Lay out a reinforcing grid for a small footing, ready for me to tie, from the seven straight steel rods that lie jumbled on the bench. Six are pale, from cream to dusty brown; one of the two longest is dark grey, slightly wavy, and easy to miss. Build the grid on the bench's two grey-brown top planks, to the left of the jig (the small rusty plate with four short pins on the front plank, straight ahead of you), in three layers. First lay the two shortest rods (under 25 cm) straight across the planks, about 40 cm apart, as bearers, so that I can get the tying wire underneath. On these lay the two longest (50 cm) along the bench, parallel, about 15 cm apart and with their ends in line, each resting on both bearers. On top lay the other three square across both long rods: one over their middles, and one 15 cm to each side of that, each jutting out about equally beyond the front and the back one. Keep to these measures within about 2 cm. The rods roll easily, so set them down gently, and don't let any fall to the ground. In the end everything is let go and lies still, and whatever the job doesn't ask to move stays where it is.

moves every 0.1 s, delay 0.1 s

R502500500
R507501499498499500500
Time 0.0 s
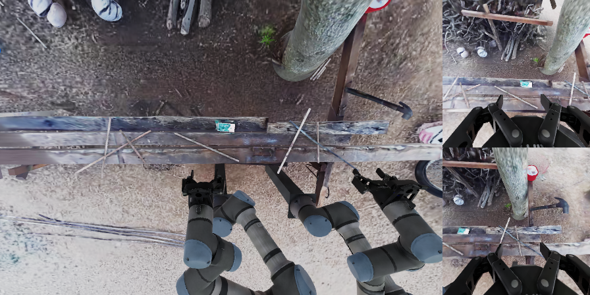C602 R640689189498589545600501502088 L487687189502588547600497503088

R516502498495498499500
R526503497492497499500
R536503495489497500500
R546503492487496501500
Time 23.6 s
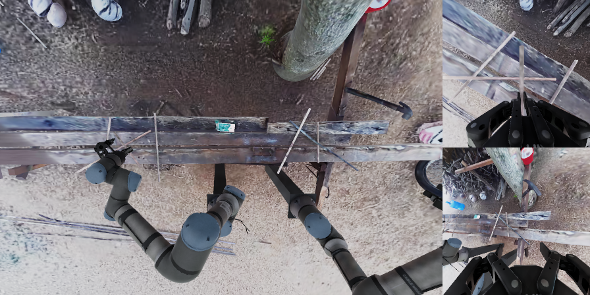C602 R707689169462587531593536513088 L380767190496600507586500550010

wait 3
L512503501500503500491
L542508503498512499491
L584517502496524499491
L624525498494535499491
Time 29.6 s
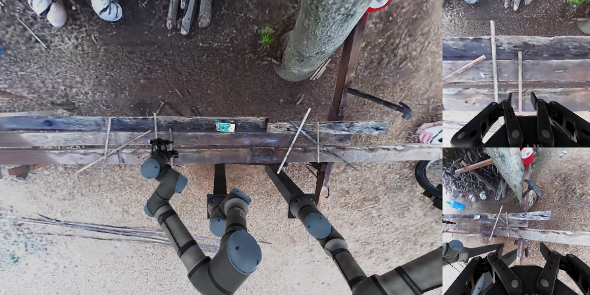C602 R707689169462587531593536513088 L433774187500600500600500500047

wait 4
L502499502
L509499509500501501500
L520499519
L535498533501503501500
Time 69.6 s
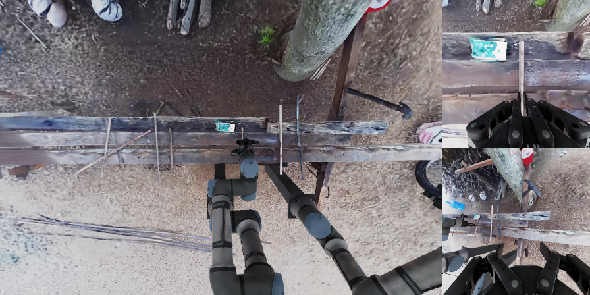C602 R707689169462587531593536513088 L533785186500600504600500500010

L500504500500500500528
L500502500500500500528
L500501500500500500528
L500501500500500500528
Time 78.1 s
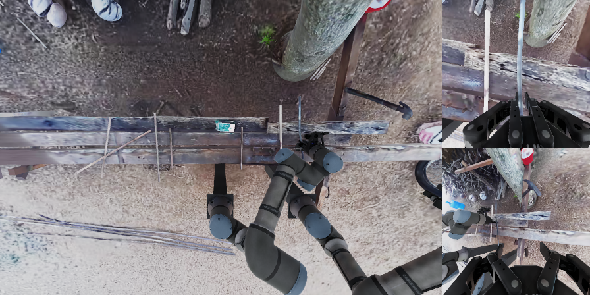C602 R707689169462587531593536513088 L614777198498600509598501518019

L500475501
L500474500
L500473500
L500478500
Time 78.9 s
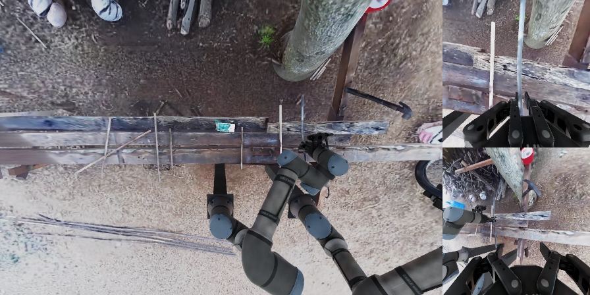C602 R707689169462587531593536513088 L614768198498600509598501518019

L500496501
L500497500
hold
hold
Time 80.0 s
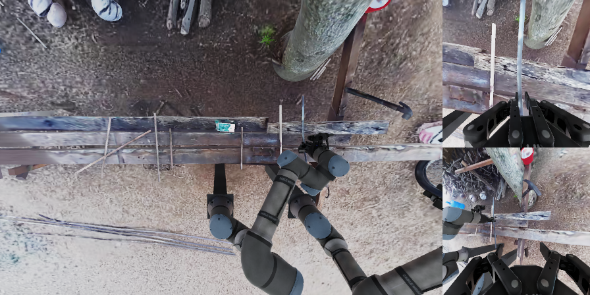C602 R707689169462587531593536513088 L614767198498600510598500518019

L434495528499485499490
L406493535498479499490
L380493536498474499490
L400494528499478499490
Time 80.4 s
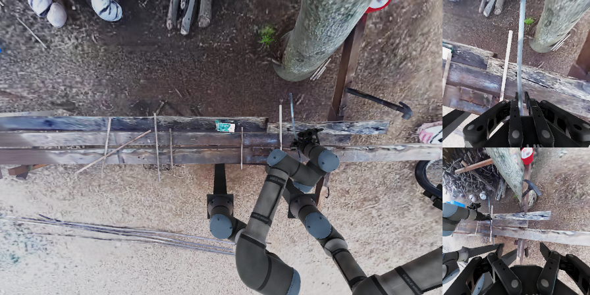C602 R707689169462587531593536513088 L600766204497600508596500529019

L384495523499474499490
L370496516498470499490
L394497510499476499490
L377498502498471499490
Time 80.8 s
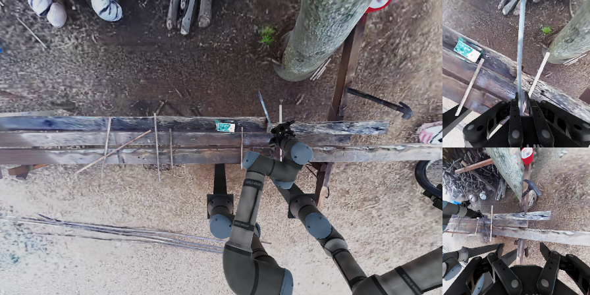C602 R707689169462587531593536513088 L571765210496600507588500548019

L366501489498467499490
L392501488498473499490
L381504476498469498490
L378507464498466498490
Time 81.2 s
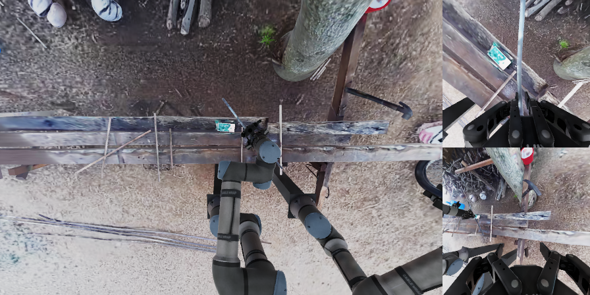C602 R707689169462587531593536513088 L542764208496600504573500568019

L403507468499472498490
L399510456499469498490
L402513447499466498490
L403516437499463498490
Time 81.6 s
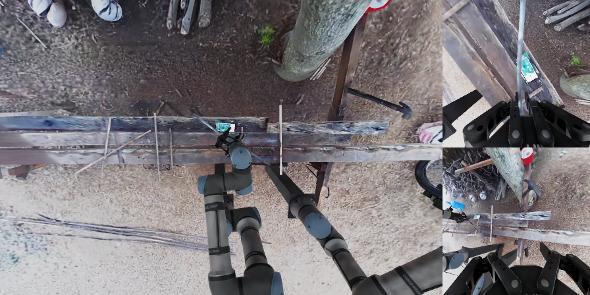C602 R707689169462587531593536513088 L516766200497600502554500584019

L409519430499462498490
L421520428499463498490
L435521432499466498490
L450520439499470498490
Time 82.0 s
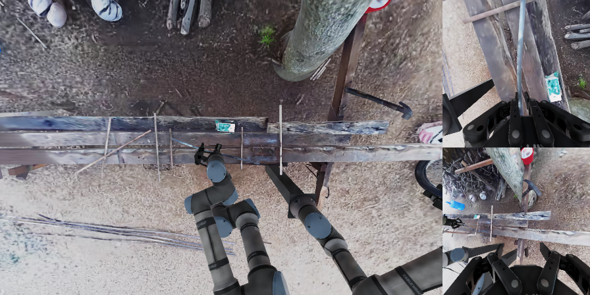C602 R707689169462587531593536513088 L494770183498600501526500597019

L463517450500476498490
L475513464500482499490
L485509477500489499490
L492505487500494499490
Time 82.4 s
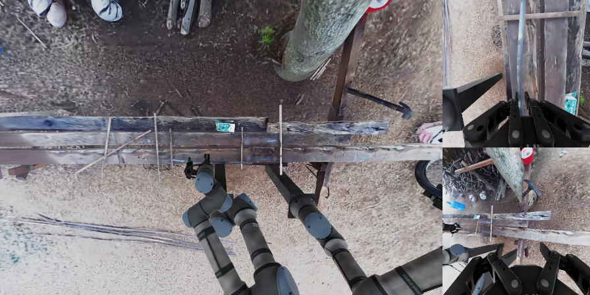C602 R707689169462587531593536513088 L484774170499600500504500600019

L496503494500497500490
L498501497
hold
hold
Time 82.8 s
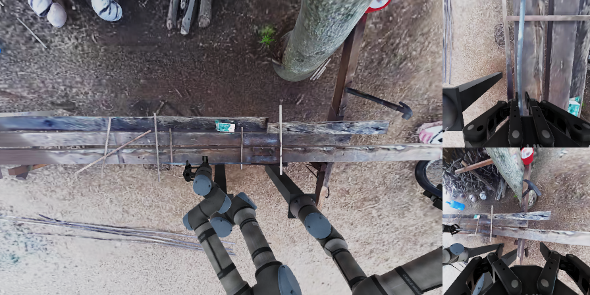C602 R707689169462587531593536513088 L483775168500600500501500600019

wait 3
L501505500
L501509500
L501513500
L501516500
L501517500
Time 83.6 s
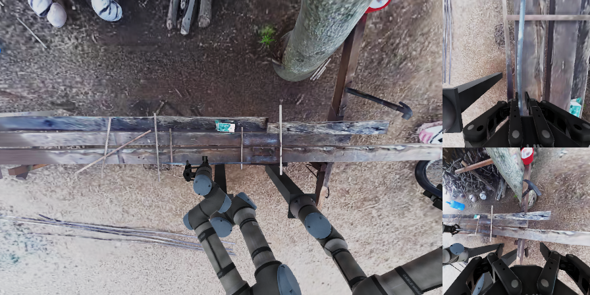C602 R707689169462587531593536513088 L483777168499600500500500600019

L501518500
L501517500
L500515500
L500512500
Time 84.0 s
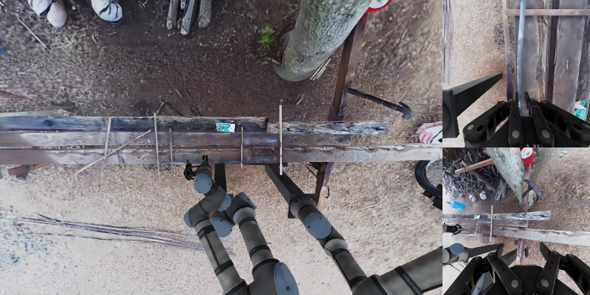C602 R707689169462587531593536513088 L483781168499600500500500600019

L500509500
L500507500
L501506500
L501504500500500500519
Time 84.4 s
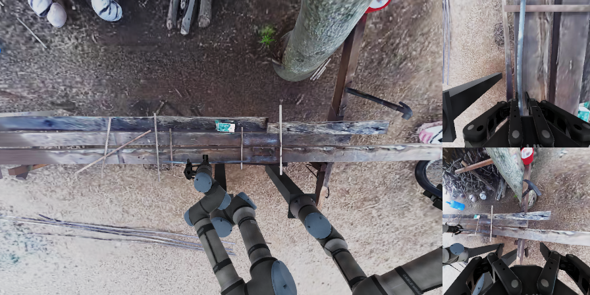C602 R707689169462587531593536513088 L483783168499600500500500600019

L501503500500500500519
L501501500500500500519
L501501500500500500519
L501495500500500500512
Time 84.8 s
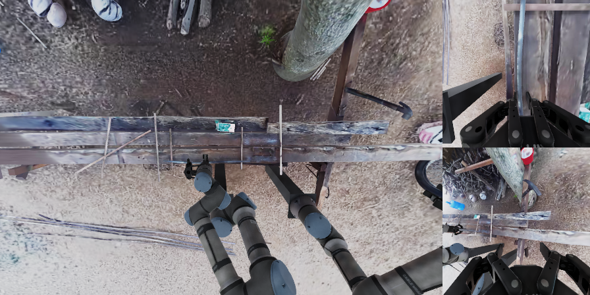C602 R707689169462587531593536513088 L483784168499600500500500600032

L500489500
L500483500500500500510
L500478501500500500510
L500476501500500500509
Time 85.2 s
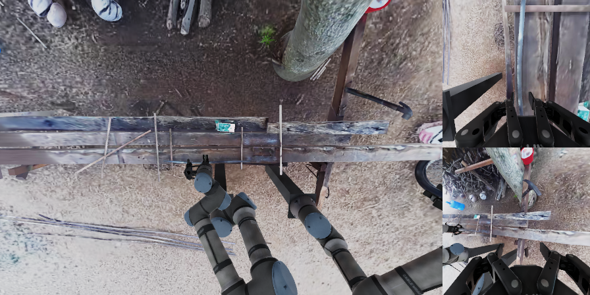C602 R707689169462587531593536513088 L483782168499600500500500600038

L500480500500500500509
L500479500
L500479500
L499477500
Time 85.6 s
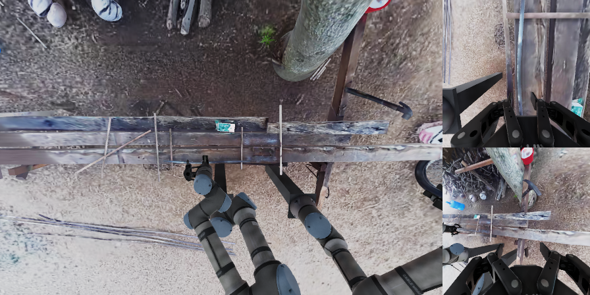C602 R707689169462587531593536513088 L483777168499600500500500600047

L499480500
L499485500
L499491500
L500495500
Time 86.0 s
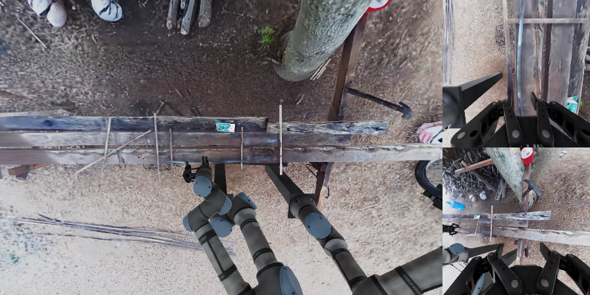C602 R707689169462587531593536513088 L483773168499600500500500600047

L500497501
hold
hold
hold
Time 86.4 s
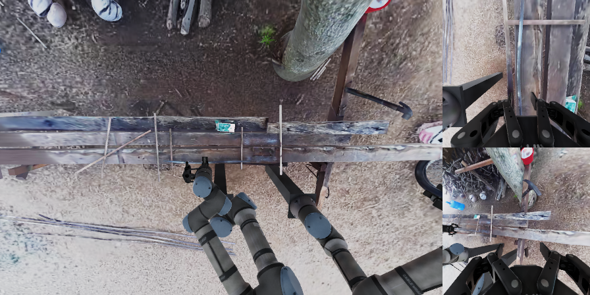C602 R707689169462587531593536513088 L483772168499600500500500600047

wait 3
L495499503
L482493511500497500500
L460485524500495500500
L433478538500491500500
L403472549500488501500
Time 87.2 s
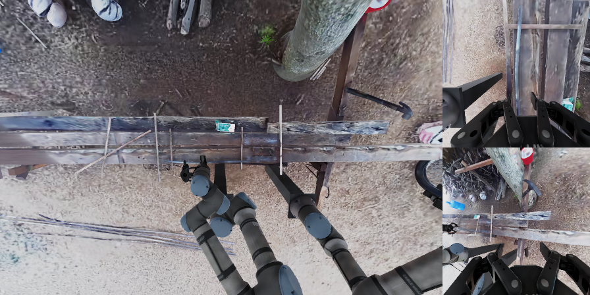C602 R707689169462587531593536513088 L479770170499600500498500600047

L374471557500485501500
L394478545500487501500
L374482545500486501500
L355489540500484501500
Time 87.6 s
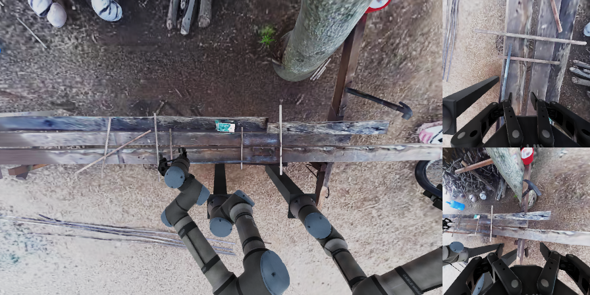C602 R707689169462587531593536513088 L454763182499600500488500599047

L381493530500487501500
L360500526499485501500
L396502516499489500500
L374509511499487500500
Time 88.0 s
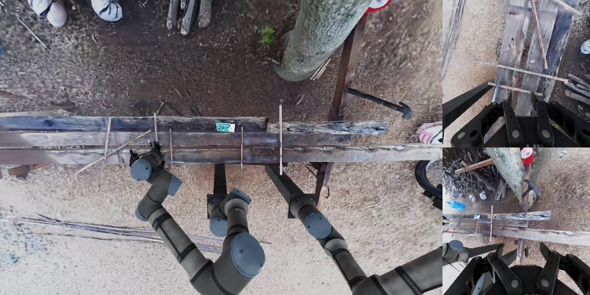C602 R707689169462587531593536513088 L423761190498600500476500597047

L357518503500485501500
L382516500500488501500
L370524492500487501500
L371529485500487501500
